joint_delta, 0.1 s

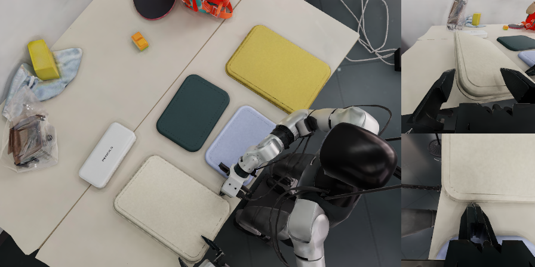R joints -52 -2 60 2 14 52 19, 199 165 11, 10 72 -69, 99 -2 13, 0. L joints 36 46 28 5 -55 -12 -42, 178 352 81, 94 -20 -28, -19 -98 6, 83. Camera 193 290 1217, 14 -19 -97, -82 -57 0

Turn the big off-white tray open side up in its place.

R481536522529483457496500 L550465530406543431530500
